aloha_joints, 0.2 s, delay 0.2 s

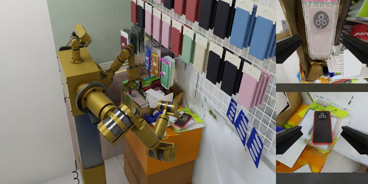R joints -63 74 67 -101 18 76 11, 573 -98 101, 60 37 -70, 53 -85 0, 90. L joints 43 98 -70 -98 -11 139 -143, 406 292 105, 10 -5 -99, 98 16 9, 91. Camera -265 -1390 1348, 31 76 -56, 93 -38 0
[0.746, 1.712, -1.229, -1.705, -0.186, 2.420, -2.493, 1.00, -1.093, 1.296, 1.167, -1.768, 0.306, 1.323, 0.185, 0.99]

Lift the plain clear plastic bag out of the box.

[0.762, 1.688, -1.261, -1.662, -0.214, 2.377, -2.462, 1.00, -1.103, 1.295, 1.167, -1.769, 0.302, 1.317, 0.190, 1.00]
